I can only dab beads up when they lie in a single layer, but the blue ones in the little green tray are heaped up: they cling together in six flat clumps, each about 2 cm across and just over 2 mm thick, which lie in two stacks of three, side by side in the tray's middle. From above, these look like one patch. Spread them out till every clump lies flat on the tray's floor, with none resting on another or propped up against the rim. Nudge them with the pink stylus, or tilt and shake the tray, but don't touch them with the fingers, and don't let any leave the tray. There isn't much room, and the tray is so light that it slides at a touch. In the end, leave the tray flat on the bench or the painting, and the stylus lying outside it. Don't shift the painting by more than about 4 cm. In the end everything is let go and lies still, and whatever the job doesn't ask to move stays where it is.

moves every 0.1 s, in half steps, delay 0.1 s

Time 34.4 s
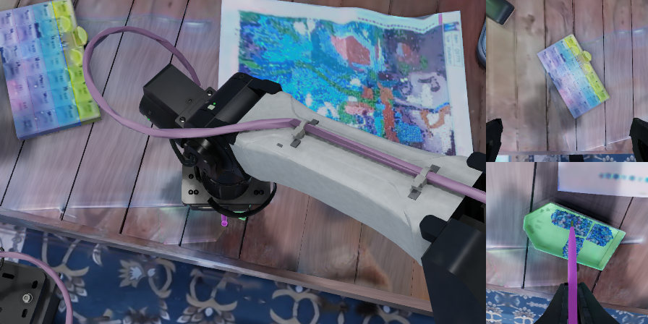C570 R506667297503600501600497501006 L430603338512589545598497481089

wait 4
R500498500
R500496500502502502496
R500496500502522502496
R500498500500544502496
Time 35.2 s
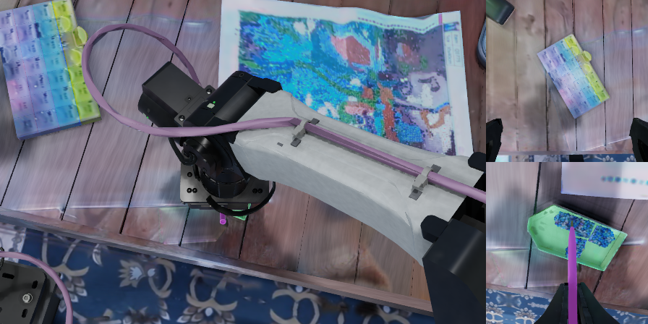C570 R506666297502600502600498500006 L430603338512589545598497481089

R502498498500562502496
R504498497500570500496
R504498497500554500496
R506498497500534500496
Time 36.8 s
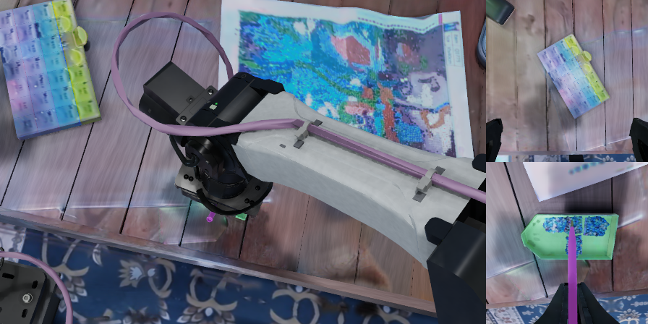C570 R506666297502600501593499464006 L430603338512589545598497481089

R502504500
R502506500
R502506500500526500496
R498504500500554502496
R498502502500528502496
R498500502500492500496
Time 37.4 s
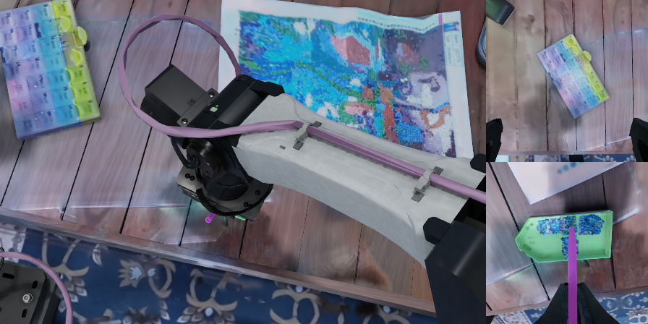C570 R507667296502600501589498454006 L430603338512589545598497481089

R496498503502480500496
R496498501502482500496
R496498503500490500496
R498498502500492500496
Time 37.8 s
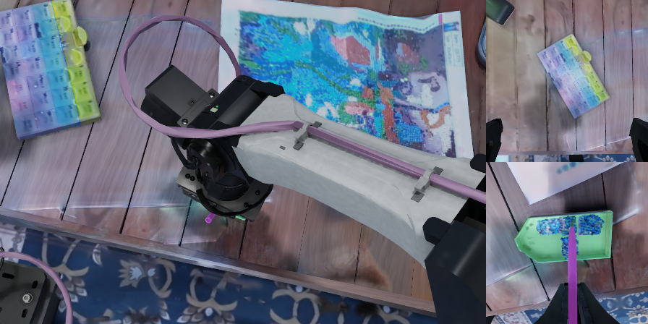C570 R507667296502600501590498457006 L430603338512589545598497481089

hold
hold
hold
hold
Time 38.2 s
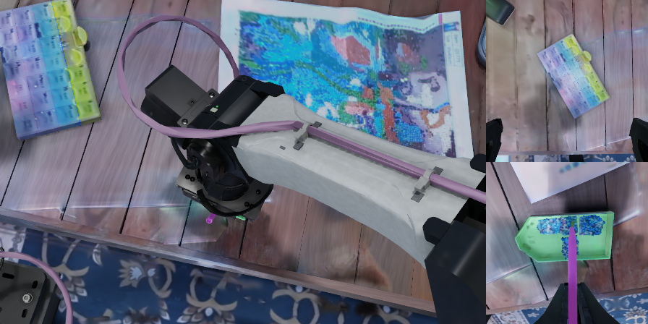C570 R507667296502600501591499459006 L430603338512589545598497481089

R498498502
R496498503
hold
hold
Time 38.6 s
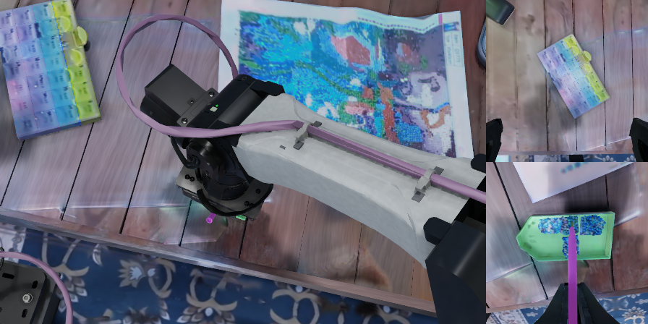C570 R507667296502600501591499459006 L430603338512589545598497481089

hold
R502504500
R502504500
R502504500
R500504500
R500504498
R500504498
R500504500
R502504500
R502504500
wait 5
R500504500
R500504500
R500504500
hold
hold
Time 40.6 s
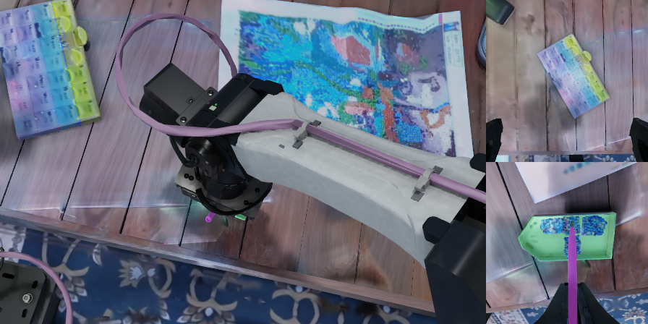C570 R506667296502600501591499459006 L430603338512589545598497481089

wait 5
R500500500502486502496
R500500500502472500496
R502500498502456500496
R504498497500444500496
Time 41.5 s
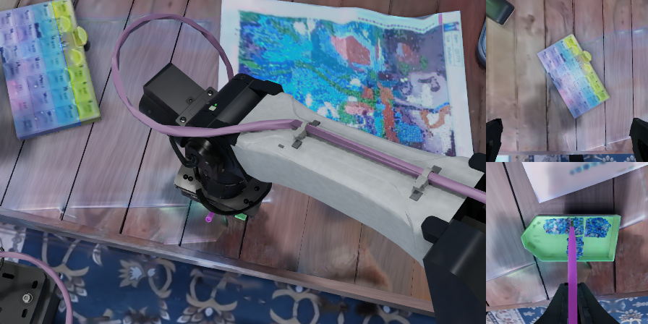C570 R506667297501600501594499465006 L430603338512589545598497481089

R504500497500436498496
R504500497502432498496
R503498495500448498496
R504500497500468498496
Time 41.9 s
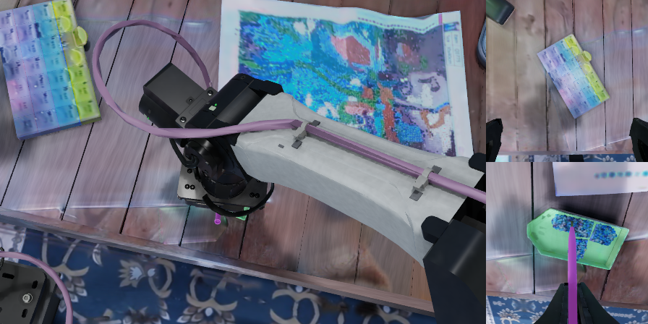C570 R506667297501600502600499492006 L430603338512589545598497481089

R504500497500482500496
R504500497500490500496
R504500497500494500496
R504500497
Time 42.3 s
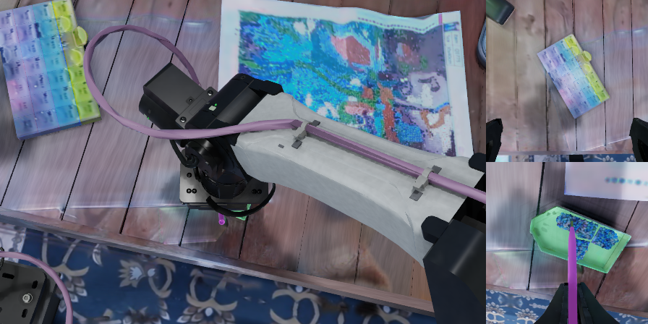C570 R505667297501600502600499501006 L430603338512589545598497481089

R504498497
hold
hold
hold
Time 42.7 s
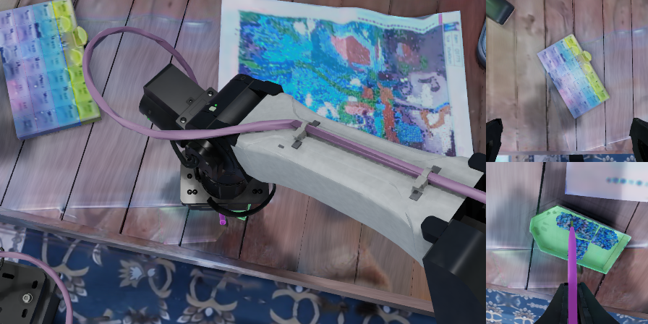C570 R506667297501600502600499503006 L430603338512589545598497481089

hold
hold
hold
hold
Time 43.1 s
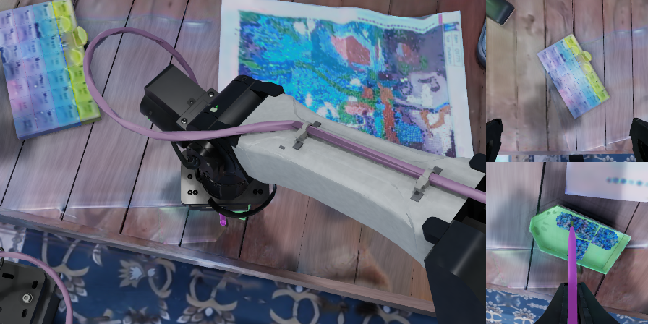C570 R506667297500600503600500503006 L430603338512589545598497481089

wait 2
R502498500500488498496
R502498500500476498496
R502498502500466498496
R502498502500460498496
R500498502500458500496
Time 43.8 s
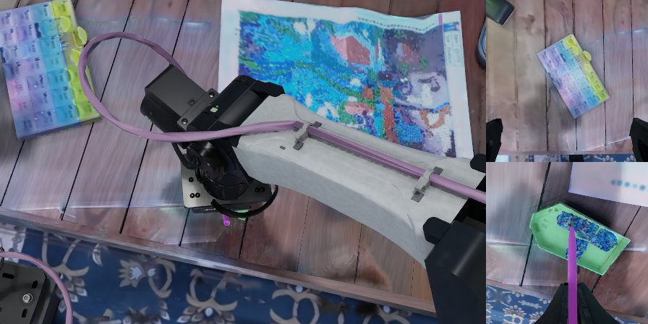C570 R506667297501600503599499515006 L430603338512589545598497481089

R501498504502456500496
R499498504502468500496
R497496506502480502496
R495496507502490502496
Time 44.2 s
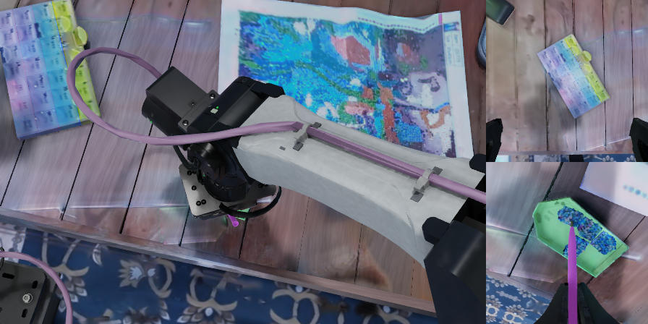C570 R506667296501600502595498532006 L430603338512589545598497481089

R495496507502494502496
R495496507
R495496507
R495496507
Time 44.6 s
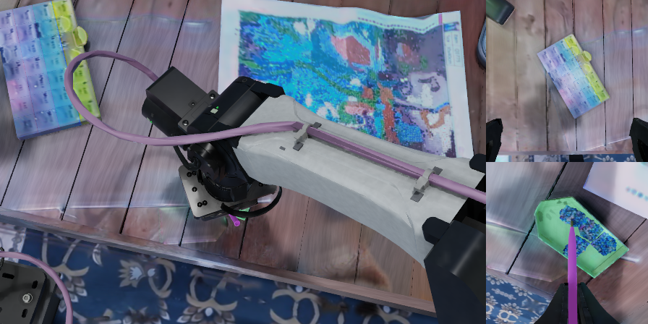C570 R506667296501600502594498534006 L430603338512589545598497481089

R495496507
R495496507
R495496507
R495496507
R495496507
R495496507
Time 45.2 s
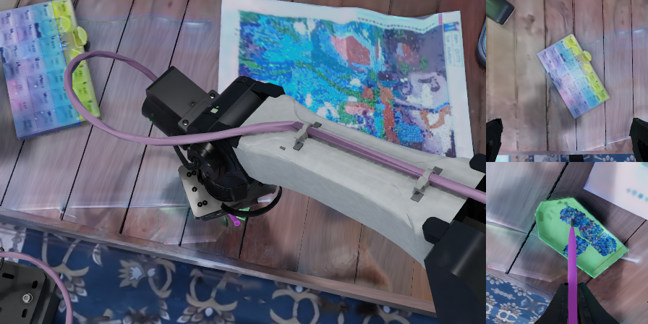C570 R506667296501600502594498534006 L430603338512589545598497481089

R497498505
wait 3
R495498495500506502496
R490496489500512502496
R490496483500518500496
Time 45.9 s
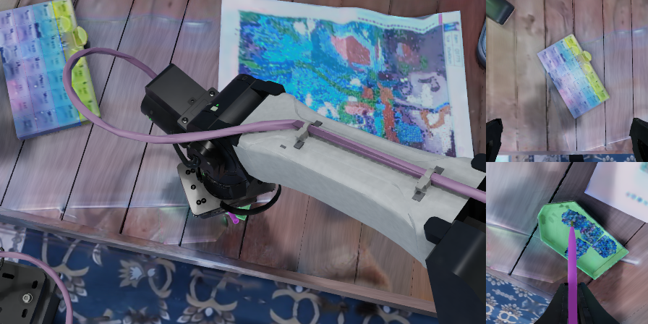C570 R506667297501600503594498534006 L430603338512589545598497481089

R491496481498522500496
R489496477498522500496
R488496473498524500496
R490498471498528498496
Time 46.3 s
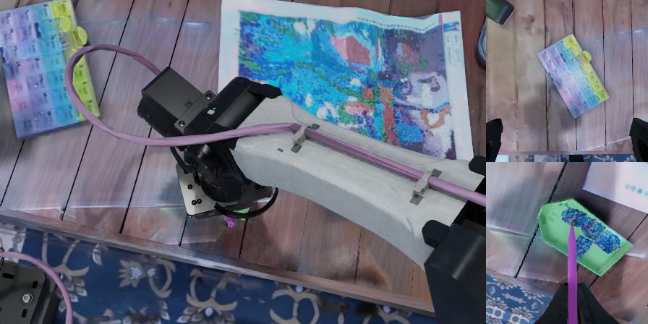C570 R505667296501600503597498524006 L430603338512589545598497481089

R494498473498526498496
R497498478498520498496
R502498484498512498496
R502498486498508498496
